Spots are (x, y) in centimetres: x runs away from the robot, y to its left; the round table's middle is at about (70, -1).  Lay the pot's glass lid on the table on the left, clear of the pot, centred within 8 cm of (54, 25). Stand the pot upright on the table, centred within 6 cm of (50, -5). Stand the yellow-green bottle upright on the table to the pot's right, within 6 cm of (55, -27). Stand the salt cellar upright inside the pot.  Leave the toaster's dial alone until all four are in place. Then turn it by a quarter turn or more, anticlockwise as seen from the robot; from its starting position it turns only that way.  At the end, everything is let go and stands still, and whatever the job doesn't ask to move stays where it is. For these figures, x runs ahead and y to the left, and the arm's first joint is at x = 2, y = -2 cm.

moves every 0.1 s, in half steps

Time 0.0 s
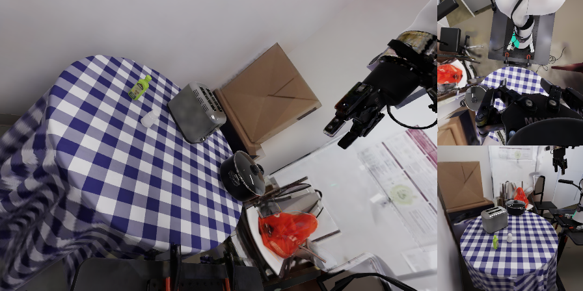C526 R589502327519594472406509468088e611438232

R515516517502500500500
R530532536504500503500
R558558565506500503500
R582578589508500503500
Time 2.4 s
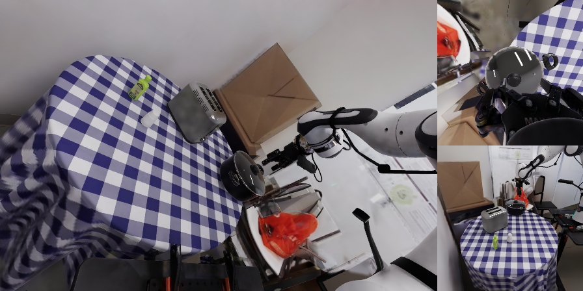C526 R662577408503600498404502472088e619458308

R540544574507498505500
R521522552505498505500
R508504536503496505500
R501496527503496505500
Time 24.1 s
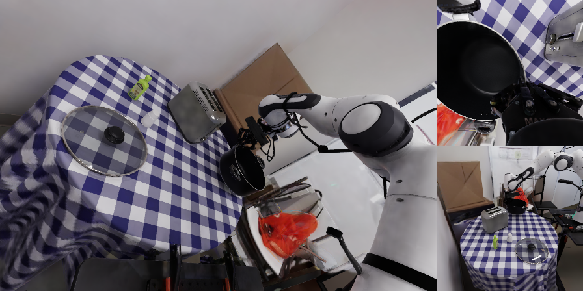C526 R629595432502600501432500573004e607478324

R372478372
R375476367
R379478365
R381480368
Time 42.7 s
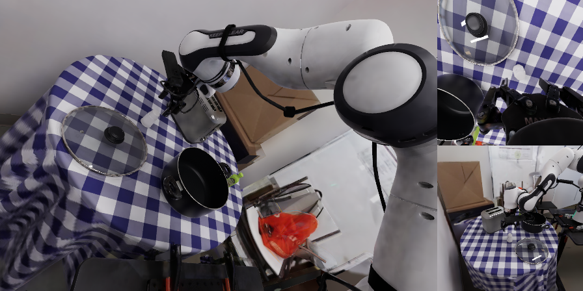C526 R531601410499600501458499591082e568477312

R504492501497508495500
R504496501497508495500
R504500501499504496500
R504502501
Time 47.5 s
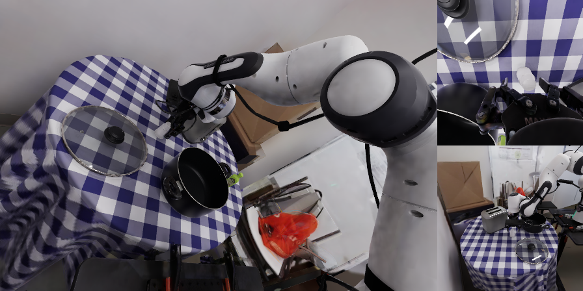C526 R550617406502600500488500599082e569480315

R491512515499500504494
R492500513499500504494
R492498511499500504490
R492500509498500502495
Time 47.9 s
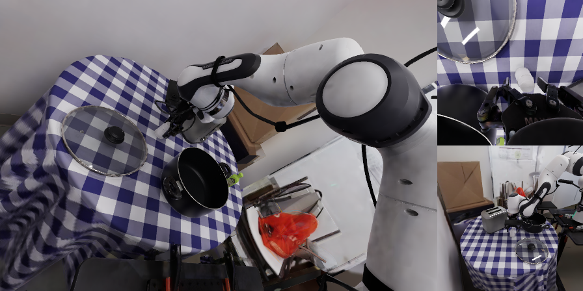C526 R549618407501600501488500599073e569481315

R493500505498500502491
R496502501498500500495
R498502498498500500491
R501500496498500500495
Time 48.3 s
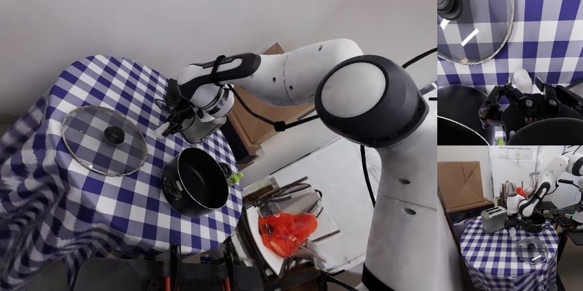C526 R548618408500600500488500599063e570481316

R503500496498500500460
R502498498498500500460
R502498498498500500460
R500498500500500500460
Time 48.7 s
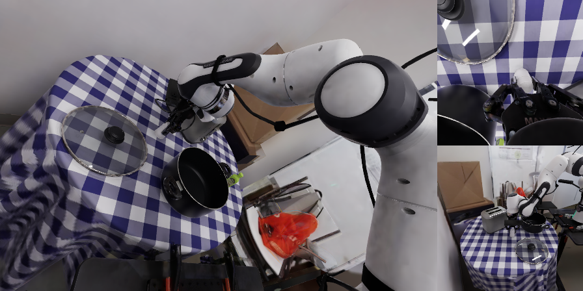C526 R548618407501600499488501599041e570481316

R500478500500500500460
R500458500500500500460
R500434498500500500460
R503414496
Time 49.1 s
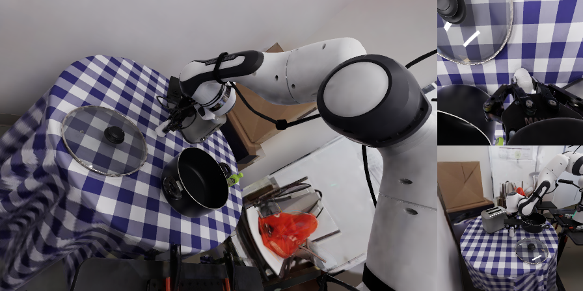C526 R547615408500600499488501599040e570480316

R507424493
R510444490
R513468486
R513486482
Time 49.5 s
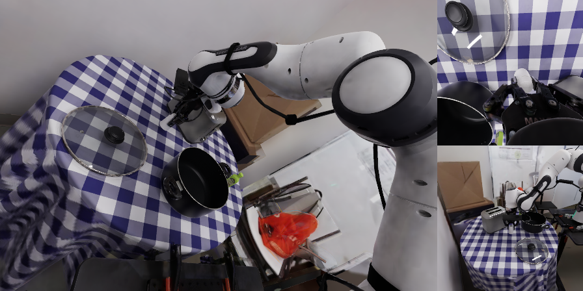C526 R547607409498600499489501599040e571476314

R514492480501498494490
R513490484501498494490
R508488491
R503488496
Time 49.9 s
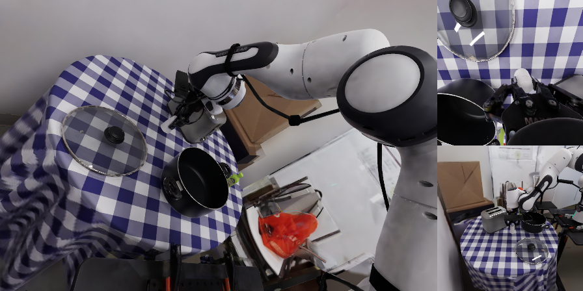C526 R548607407501600499487502599040e571475313

R500492502
R499498504
R499502506
R499506506
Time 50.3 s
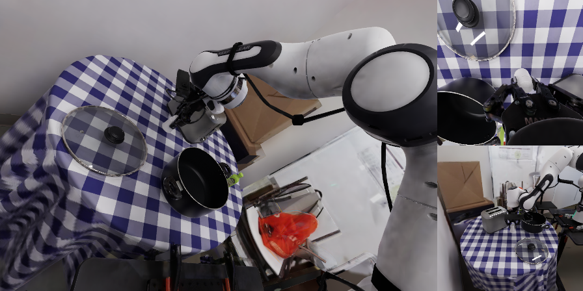C526 R549606407501600499487501599040e571474312

R499506506
R499506504
R497506504
R497506504
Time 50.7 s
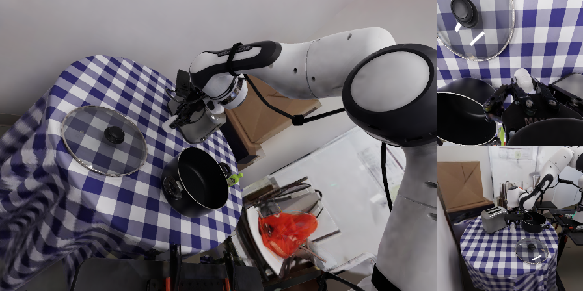C526 R549606407501600500488501599040e571474312

R497506504
R497506504
R500474500500504500490
R502442498500508500490
R518396481500516500490
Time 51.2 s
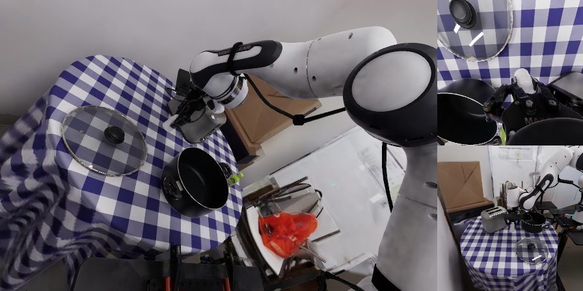C526 R549604408501600501490499600040e572472311

R534354459498522500490
R565352416496526501490
R590366378493526503490
R612406345493526505490
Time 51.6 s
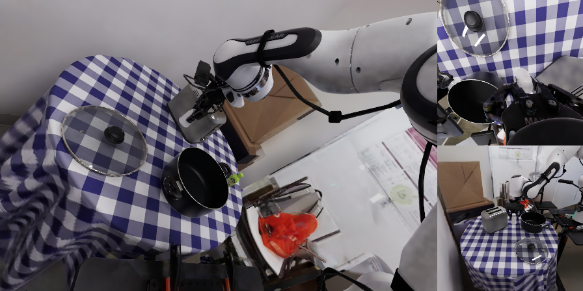C526 R557586403502600502503498600040e576460302

R624442327493524505490
R627472321495522505490
R622492322497520506490
R612522333499522506490
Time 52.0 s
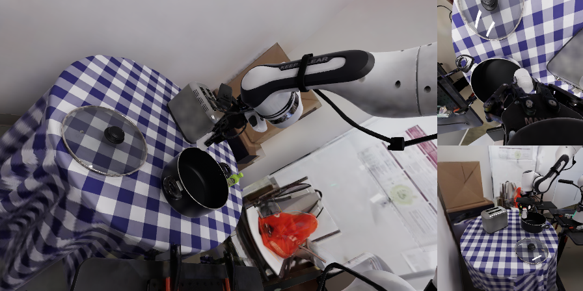C526 R577583382503600500515500599040e587447290

R603546341499522506490
R572590379501516506490
R547626415501508504490
R522638453
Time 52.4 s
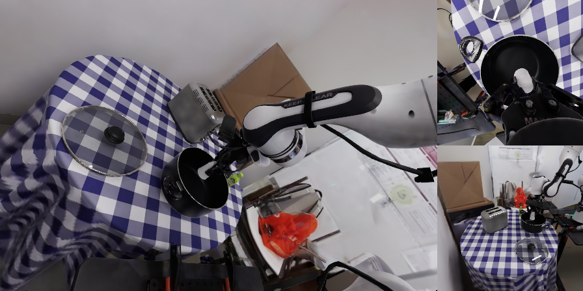C526 R588595364501600500523500597040e592445287

R512646480
R509622497
R507596507
R504564515
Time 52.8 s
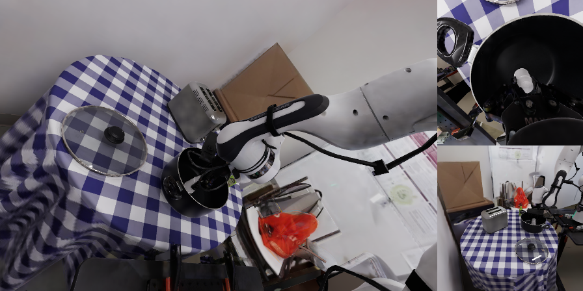C526 R589612361503600500523500597040e586453299

R501544516
R499524516
R502512513
R502506511
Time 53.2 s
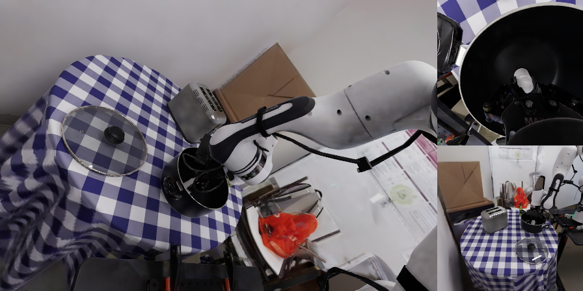C526 R589616362503600500523500597040e584456302

R501502508
R501502508
R501502508
R503502507499498504540
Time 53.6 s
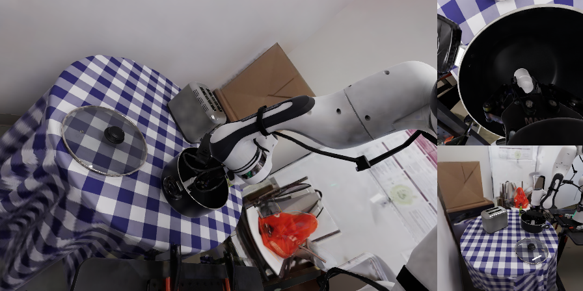C526 R589616363502600500523500597040e585456303

R503502505500498502540
R502502500498498502540
R498502498498500502537
R496502497498500502528
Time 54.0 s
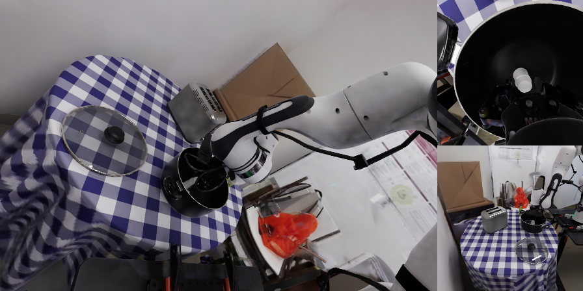C526 R590617363501600500523500597069e585457303

R496500497498500500520
R498500498498500500511
hold
hold
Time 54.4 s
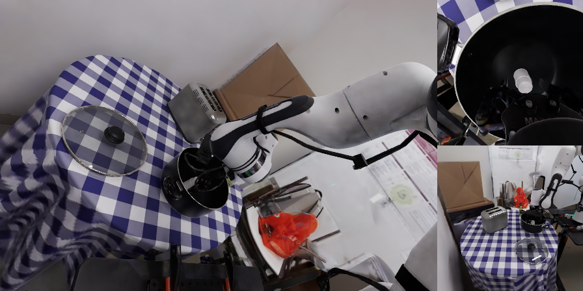C526 R589617363500600500523500597085e585457303

hold
hold
hold
R502468500497504504500
R502438500496510510500
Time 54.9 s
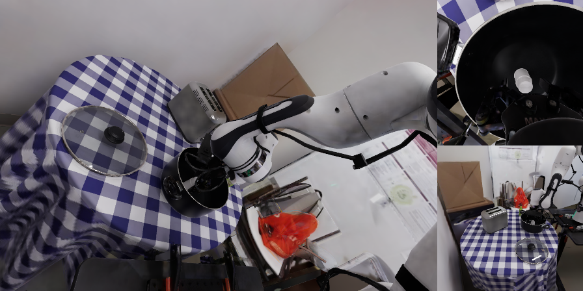C526 R589616363500600498523502597085e586456302

R505392509493520519500
R506354513489528529500
R519338532485536538500
R531336546484542546500
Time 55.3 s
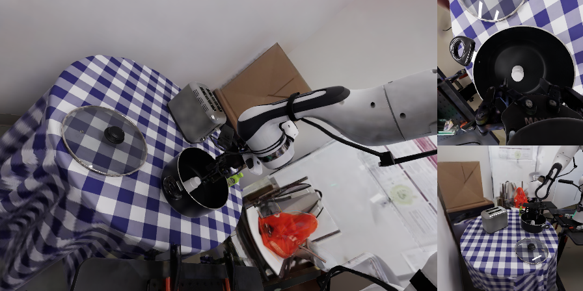C526 R591600367487599492533512594085e593449296

R554378574484548548489
R569420595482548548489
R573470614483540542484
R573508626484534536493
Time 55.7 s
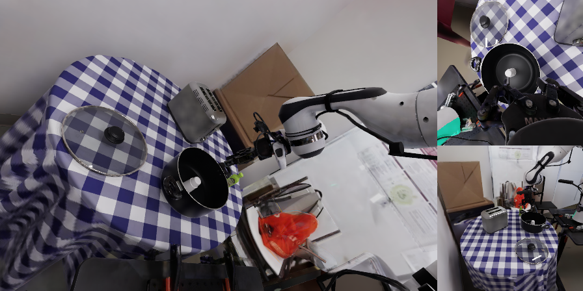C526 R601584379461592491550529582070e603448296

R561532637484530532488
R550546643483526529494
R536546644483524527490
R527542647485524526495
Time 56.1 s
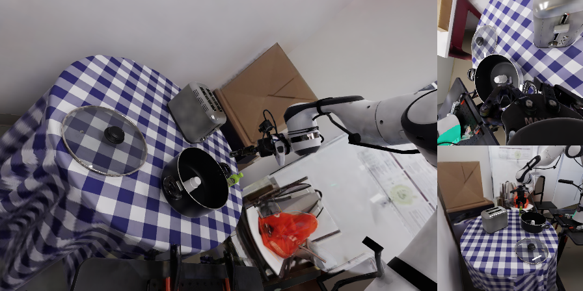C526 R609586397446584491554542573058e608461312

R520540644483526526491
R514540639483528526495
R508544631484528524492
R505550625484526522500
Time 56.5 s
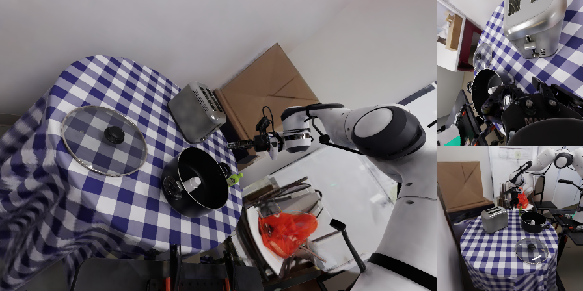C526 R610590413436577493555552565050e614475323

R494570605487520516500
R483586588490514510500
R476586567491510505500
R472576554493508503500
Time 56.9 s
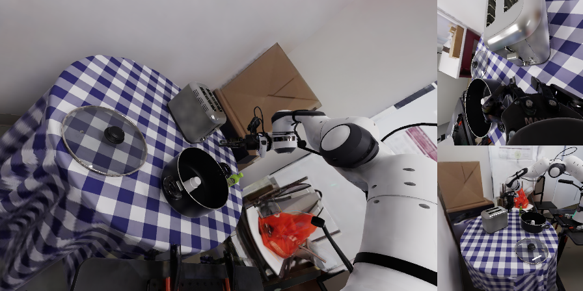C526 R607601425431572493555558561047e618493330

R476556545494508501500
R481540539496508501500
R492522533496510501500
R500512524496510499500
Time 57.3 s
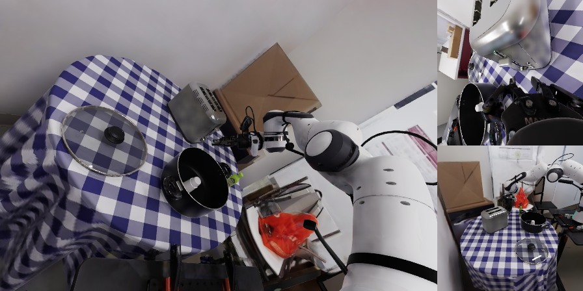C526 R603607428431572493554558561047e618501332

R505506519496510499500
R507502516496510499500
R506502513496510501500
R506504511496510501500
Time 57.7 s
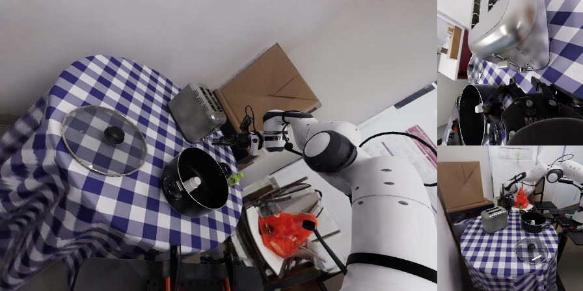C526 R603607429431572493555558559047e618502332

R507504509496508501500
R505504507
R501504504
R499502504
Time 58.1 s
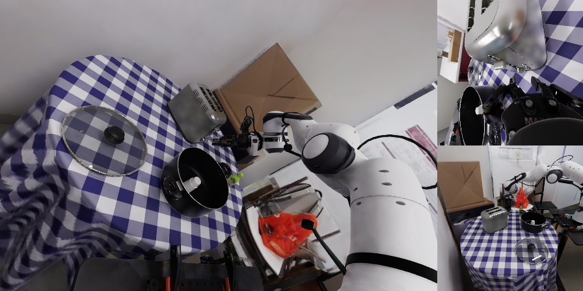C526 R604608430430572494557560557047e619504332

hold
hold
hold
hold
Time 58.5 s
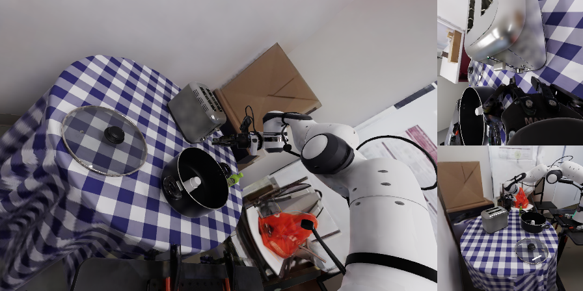C526 R604608431430571494557560557047e619504333

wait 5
R487512496
R475524494
R465534494
R460542495
R466538498
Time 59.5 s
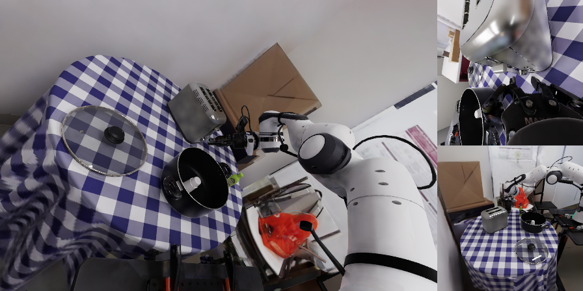C526 R599611429430571493555561557047e618506333

R473532501
R481524503503500496495
R485520504505502497495
R491514505
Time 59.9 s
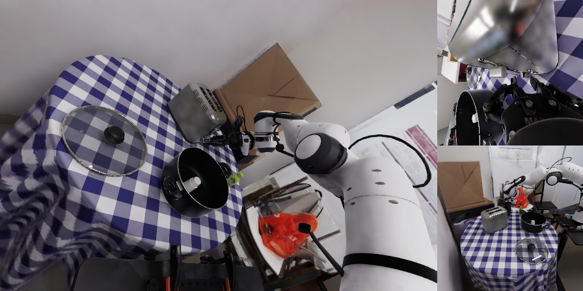C526 R596614429430571492555561557041e616507333

R495512505
R497508504
R498508502
R498506502
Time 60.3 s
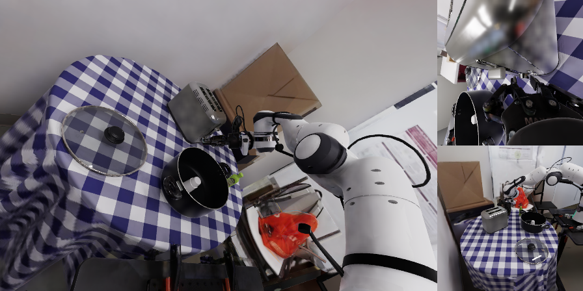C526 R596615429430571493556561557041e616508333

R498506502
R498504500
hold
hold
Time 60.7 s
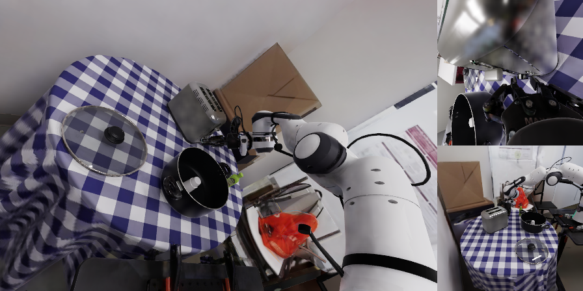C526 R596616430431572494557559557041e615508333

R500494498
R502492498
R502492498
R502494498
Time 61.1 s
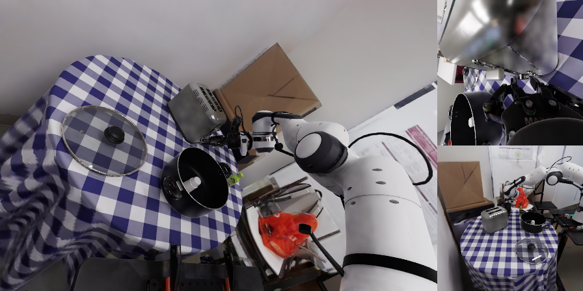C526 R596616430431572495557559557041e615507333

hold
hold
hold
hold
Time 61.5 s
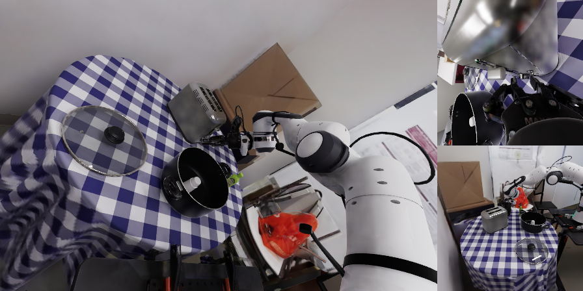C526 R596615429431572494557559557041e615506333

hold
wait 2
R500502500500500500460
R500502500500500500460
R500502500500500500460
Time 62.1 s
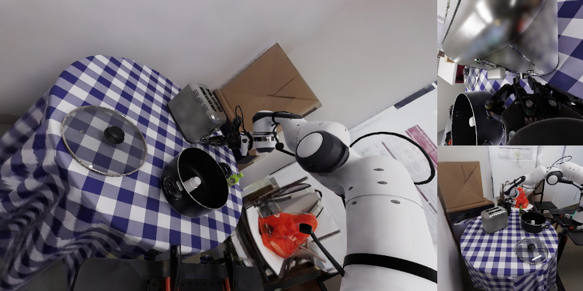C526 R596615429431572494557559557029e615506333

R500502500500500500470
R500500500500498500473
R500500500500498500473
R500500500500498500473
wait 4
R500500502502500498490
R498500502505500495490
R498500502509500493490
R500500502512500492490
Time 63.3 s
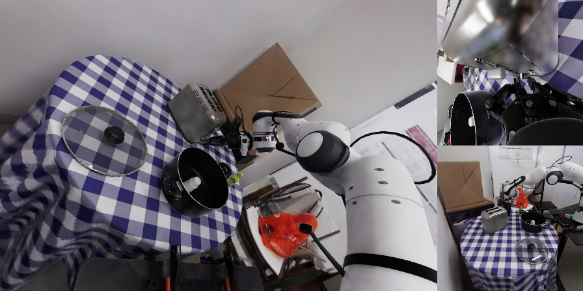C526 R596616429431572495557558559027e615505333

R499500504514502490490
R499500504514504488490
R499500504516504489490
R499500504519506487490
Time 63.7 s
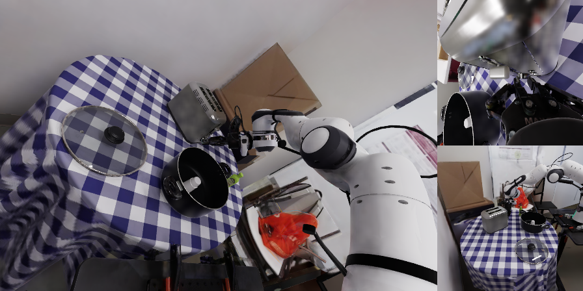C526 R596616429434575498558553562027e613502333

R499500504519506487490
R499500504519506487490
R499500504520508487490
R499500504520508487490
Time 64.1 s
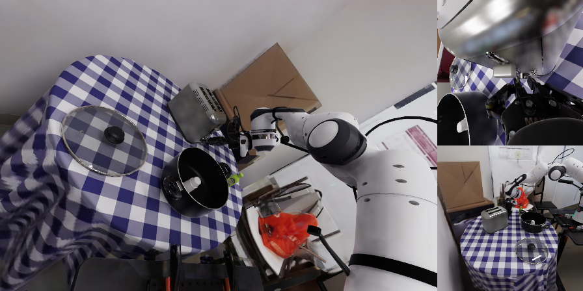C526 R596616430438578504561545565027e610496332

R497500504521508485490
R497500506521508485490
R497500506521508483490
R497500508523506482490
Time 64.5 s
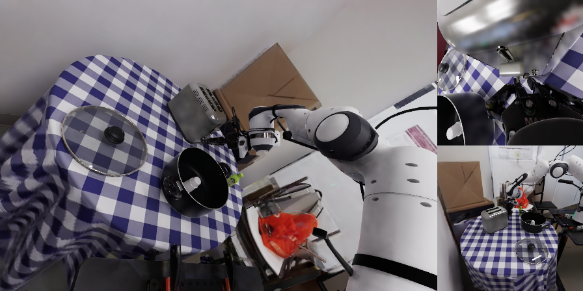C526 R596616430443581512564535569027e607491330

R494500509524506480490
R494500509526506478490
R494500511529506475490
R492500513529506473490
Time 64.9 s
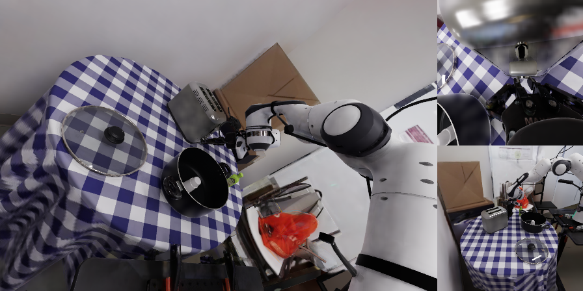C526 R596616430452585521567520572027e604487328

R491498515531506471490
R489498516531506471490
R489498516531506473490
R489498516531506473490
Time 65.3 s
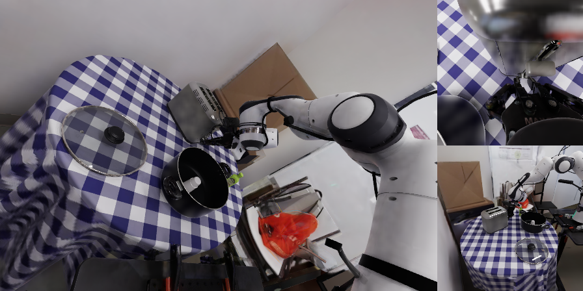C526 R597616431464587533568500573027e600483327

R489498516528506477490
R489498516528506480490
R489498516523506484490
R489498516521506485490
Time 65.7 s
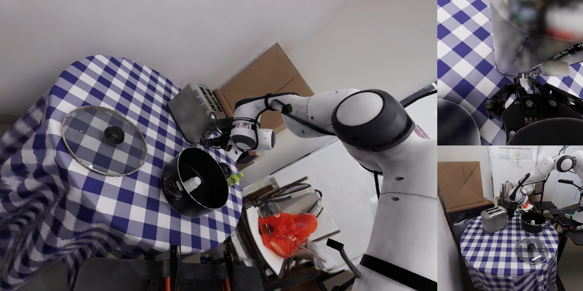C526 R597616431475586545567482572027e598482326

R487498514518506489490
R487498514516504491490
R487498514511504496490
R487498514506504499490
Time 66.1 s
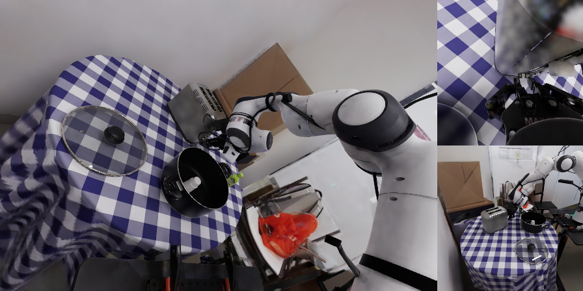C526 R598616431480584550566474571027e598483326

R487498514504504503490
R487498514
R487498514
R487498514
